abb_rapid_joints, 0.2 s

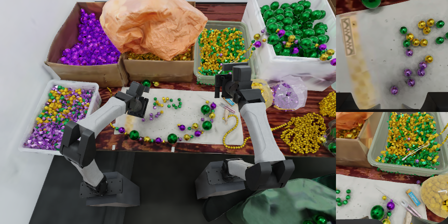R joints -1 71 71 -42 1 0, 331 -310 233, 75 -2 -66, -3 -100 1, 73. L joints -32 104 78 -41 -4 -10, 327 105 79, 37 -15 -92, -36 -93 0, 36. Camera -124 -19 958, 46 -3 -89, -10 -100 -2
T_ROB_R: MoveAbsJ [-0.7,71.0,71.4,-41.9,0.8,0.4], vmax, fine, tool0;
T_ROB_R: g_MoveTo 72.9;
T_ROB_L: MoveAbsJ [-32.3,103.7,77.9,-41.4,-4.2,-10.0], vmax, fine, tool0;
T_ROB_L: g_MoveTo 36.4;

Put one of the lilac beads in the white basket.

T_ROB_L: MoveAbsJ [-32.6,105.1,76.9,-41.8,-4.0,-10.4], vmax, fine, tool0;
T_ROB_L: g_MoveTo 37.2;
